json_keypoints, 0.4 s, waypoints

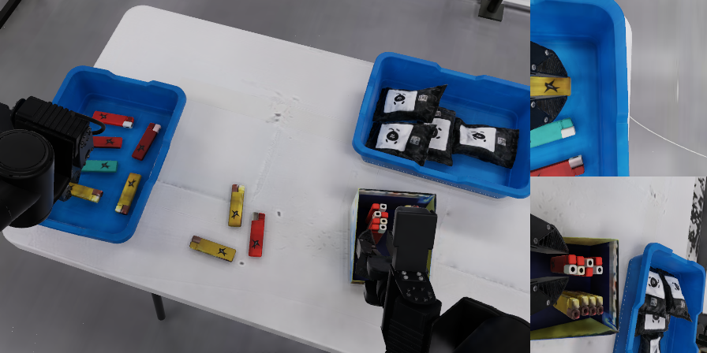R 443 -9 77, 68 17 -72, 24 -97 0, 31. L 384 539 38, -2 27 -96, 100 2 -1, 23. Camera 126 82 874, 42 14 -90, 31 -95 0
{"right": {"points": [362.0, -28.8, 163.0, 437.3, 16.0, 77.3, 449.4, -33.0, 77.2]}, "left": {"points": [385.5, 507.1, 153.3, 404.9, 539.9, 37.5, 362.2, 538.9, 38.0]}}

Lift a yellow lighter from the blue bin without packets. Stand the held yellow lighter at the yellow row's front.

{"right": {"points": [332.2, -27.5, 194.9, 406.1, 32.5, 115.5, 430.1, -24.1, 119.0]}, "left": {"points": [383.3, 475.4, 206.8, 405.6, 487.7, 88.5, 373.9, 489.8, 87.0]}}
